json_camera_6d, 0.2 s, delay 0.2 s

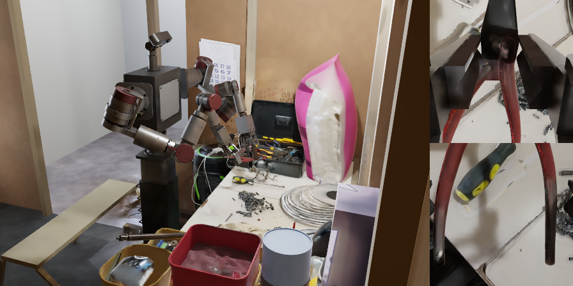R 95 82 1923, 42 77 48, 47 26 -84, 83. L 183 65 1967, 24 97 3, 58 -12 -80, 25. Camera 881, 0 -94 -34
{"right": {"position": [0.095, 0.082, 1.923], "rotation": [0.775, -0.581, 0.248, 0.468, 0.265, -0.843], "gripper": 0.083}, "left": {"position": [0.183, 0.065, 1.967], "rotation": [0.775, -0.215, 0.594, 0.583, -0.118, -0.804], "gripper": 0.025}}

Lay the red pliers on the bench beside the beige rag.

{"right": {"position": [0.095, 0.086, 1.926], "rotation": [0.793, -0.533, 0.296, 0.479, 0.243, -0.844], "gripper": 0.083}, "left": {"position": [0.184, 0.065, 1.967], "rotation": [0.775, -0.215, 0.594, 0.582, -0.119, -0.804], "gripper": 0.000}}
